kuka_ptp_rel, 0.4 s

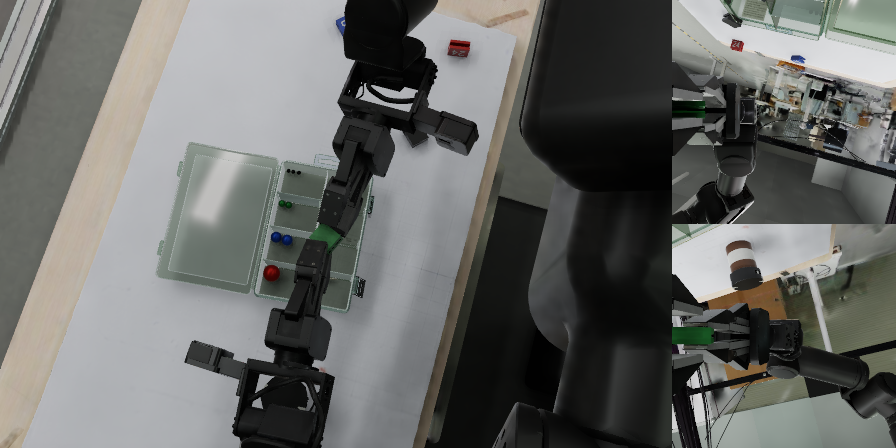R joints -61 -39 128 -88 36 -14 -51, 241 2 174, 8 100 -3, 26 1 97, 31. L joints -5 41 -38 -82 106 58 -31, 250 51 172, 8 -100 -2, 26 0 97, 14. Camera 176 216 1103, 7 -22 -97, -96 -29 0

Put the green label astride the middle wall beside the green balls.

R: PTP_REL {A1 0.18, A2 0.62, A3 -0.25, A4 0.07, A5 -0.35, A6 0.33, A7 0.43}
R: GRIP(31.5)
L: GRIP(8.6)
